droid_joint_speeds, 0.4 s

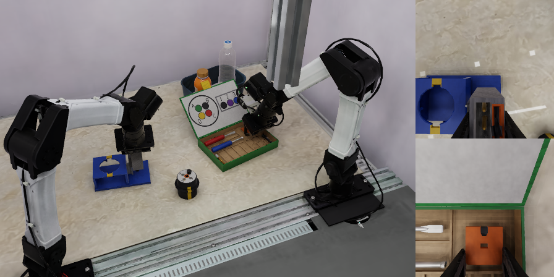R joints 22 91 44 -15 5 9, 326 -281 25, 46 9 -88, 20 -98 0, 42. L joints -52 102 75 -41 -20 -40, 290 111 101, 48 -6 -88, -16 -99 -2, 32. Camera -643 245 909, 72 -27 -64, -36 -93 -1

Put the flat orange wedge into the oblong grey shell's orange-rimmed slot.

[0.00, -0.02, 0.02, -0.03, 0.01, -0.01, 1.00, 0.00, 0.00, 0.00, 0.00, 0.00, 0.00, 1.00]
